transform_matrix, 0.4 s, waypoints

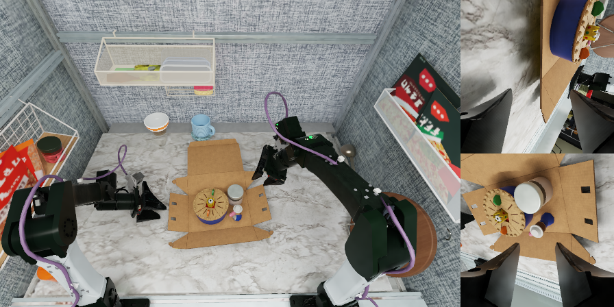R 351 -134 178, 35 38 -86, -16 -88 -45, 43. L 298 222 56, 26 -83 -49, 6 -49 87, 69. Camera -76 -17 806, 65 -2 -76, -2 -100 1
right matrix: 0.923 -0.163 0.347 0.351 -0.298 -0.876 0.379 -0.134 0.243 -0.453 -0.858 0.178; gripper: 0.043
left matrix: 0.964 0.059 0.258 0.298 0.254 -0.488 -0.835 0.222 0.077 0.871 -0.486 0.056; gripper: 0.069

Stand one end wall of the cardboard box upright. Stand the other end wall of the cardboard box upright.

right matrix: 0.969 -0.044 0.242 0.343 -0.198 -0.722 0.663 -0.174 0.145 -0.691 -0.708 0.167
left matrix: 0.965 0.058 0.256 0.298 0.250 -0.491 -0.834 0.221 0.078 0.869 -0.489 0.056
